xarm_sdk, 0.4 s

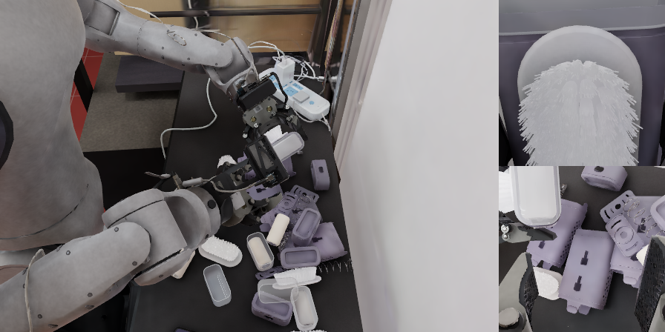R 370 -42 225, 66 62 -41, 43 -77 -47, 60. L 427 78 167, 42 -86 -29, -87 -29 -41, 85. Camera 314 -449 753, 5 64 -76, 100 -8 0
right.set_servo_cartesian([369.9, -42.0, 224.9, -131.2, -51.3, -12.4])
right.set_gripper_position(425)
left.set_servo_cartesian([427.2, 78.3, 167.5, -125.1, -60.2, -122.4])
left.set_gripper_position(599)

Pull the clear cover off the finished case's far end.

right.set_servo_cartesian([389.4, -15.6, 241.5, -123.4, -53.0, -20.4])
right.set_gripper_position(424)
left.set_servo_cartesian([430.4, 64.6, 172.5, -118.6, -57.5, -134.1])
left.set_gripper_position(316)
